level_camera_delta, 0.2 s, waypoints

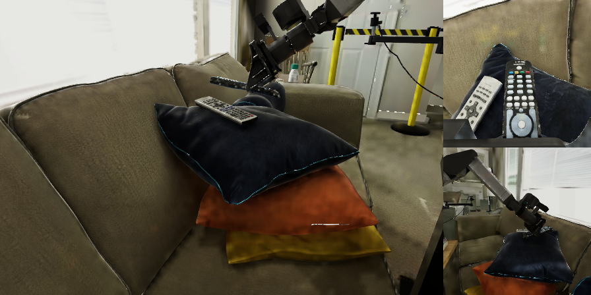R 86 168 804, -81 58 14, 33 25 91, 45. Camera 112, 0 40 92, 100 -1 0

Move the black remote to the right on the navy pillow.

R498501502501500501455
